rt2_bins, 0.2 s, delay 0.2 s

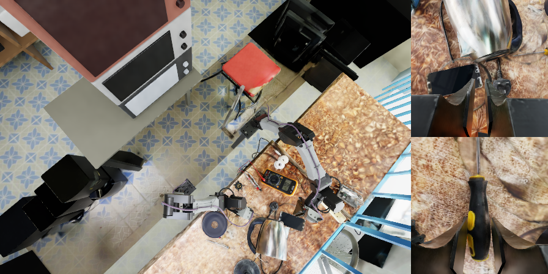R 262 -107 21, 59 22 -77, 35 -94 1, 31. L 473 77 174, 21 -88 -42, -97 -24 2, 13. Camera 22 -125 1271, -13 13 -98, 68 73 0

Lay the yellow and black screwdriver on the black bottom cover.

0 111 118 138 126 132 128 255 128 128 128 128 128 128 220
